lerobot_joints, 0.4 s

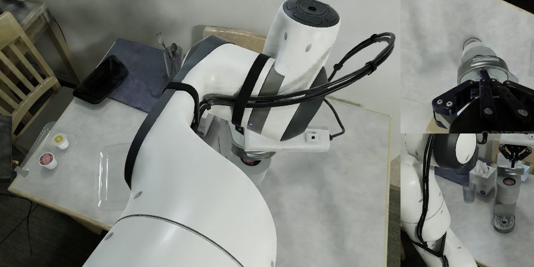R joints -29 -12 22 -123 7 113 -26, 501 -40 373, 2 1 -100, -27 96 0, 0. Camera 157 -8 946, 49 15 -86, 29 -96 0
{"j1.pos": -29.1, "j2.pos": -12.0, "j3.pos": 22.2, "j4.pos": -122.6, "j5.pos": 6.8, "j6.pos": 113.0, "j7.pos": -26.3, "grip.pos": 0}

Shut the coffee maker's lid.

{"j1.pos": -28.8, "j2.pos": -15.5, "j3.pos": 21.3, "j4.pos": -131.1, "j5.pos": 7.7, "j6.pos": 117.0, "j7.pos": -29.9, "grip.pos": 0}
